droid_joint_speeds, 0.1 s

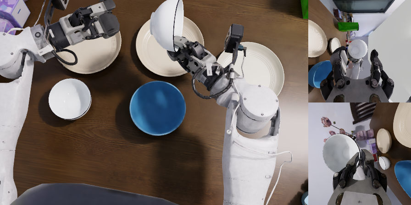R joints -67 -91 88 -86 -1 24 49, 548 -25 222, 62 77 -14, -22 0 -98, 5. L joints 61 -81 -92 -79 -10 9 -59, 563 119 285, 57 -82 0, 0 0 100, 67. Camera 189 -35 1025, 25 4 -97, 16 -99 0

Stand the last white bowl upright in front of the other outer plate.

[-0.29, 0.74, -0.12, -0.74, -0.42, 0.29, 0.24, 1.00, 0.01, 0.03, -0.03, 0.01, -0.01, -0.01, -0.01, 0.43]
